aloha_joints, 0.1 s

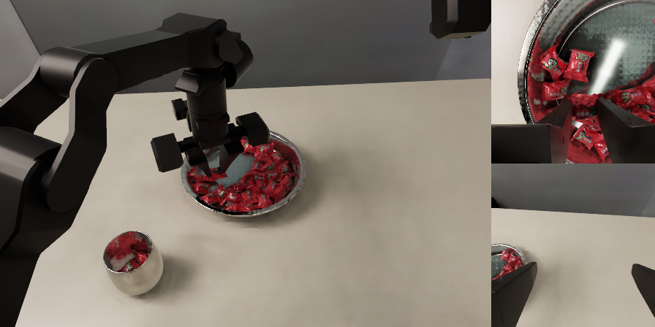R joints -1 70 77 -46 -1 0, 351 -286 309, 78 0 -63, -1 -100 -1, 86. L joints -31 140 126 -75 -2 -47, 410 38 50, 3 2 -100, 28 -96 -1, 19. Camera 0 16 464, 71 -6 -70, -11 -99 -3
[-0.540, 2.437, 2.195, -1.311, -0.031, -0.824, 0.22, -0.026, 1.215, 1.337, -0.803, -0.021, -0.002, 1.00]

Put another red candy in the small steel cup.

[-0.539, 2.407, 2.164, -1.309, -0.031, -0.821, 0.17, -0.026, 1.215, 1.337, -0.803, -0.021, -0.002, 1.00]
